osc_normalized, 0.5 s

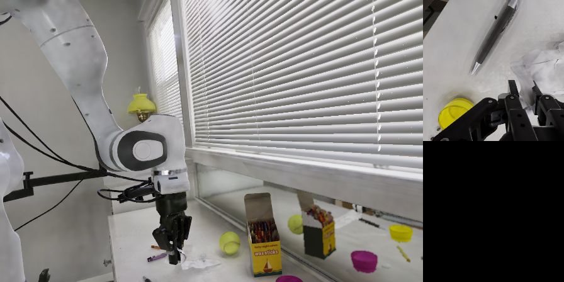R 326 146 76, -3 -4 -100, 68 73 -5, 19. Camera 259 -530 391, 26 96 -6, 96 -27 -9

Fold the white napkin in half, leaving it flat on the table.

[0.155, 0.212, -0.078, -0.203, 0.128, -0.009, 1.00]
